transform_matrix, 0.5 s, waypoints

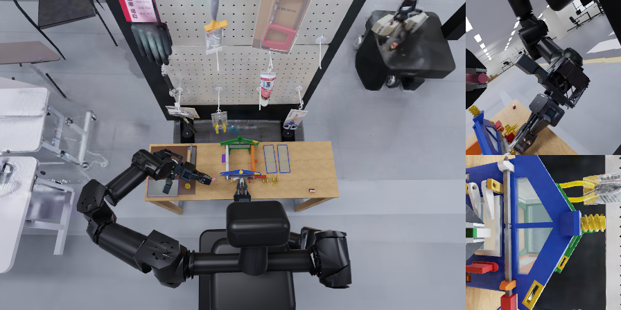R 329 -3 101, 97 -2 -24, -3 -100 -2, 10. L 309 153 278, -36 -89 -28, 59 2 -80, 11. Camera 63 48 1354, 32 -1 -95, -3 -100 0
right matrix: 0.239 -0.030 0.971 0.329 -0.024 -0.999 -0.025 -0.003 0.971 -0.018 -0.239 0.101; gripper: 0.010
left matrix: -0.719 0.593 -0.362 0.309 0.459 0.015 -0.888 0.153 -0.521 -0.805 -0.284 0.278; gripper: 0.011

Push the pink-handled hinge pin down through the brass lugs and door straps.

right matrix: 0.239 -0.029 0.971 0.329 -0.024 -0.999 -0.024 -0.003 0.971 -0.017 -0.240 0.101; gripper: 0.000
left matrix: -0.898 0.334 -0.285 0.308 0.280 -0.065 -0.958 0.142 -0.339 -0.940 -0.035 0.282; gripper: 0.000
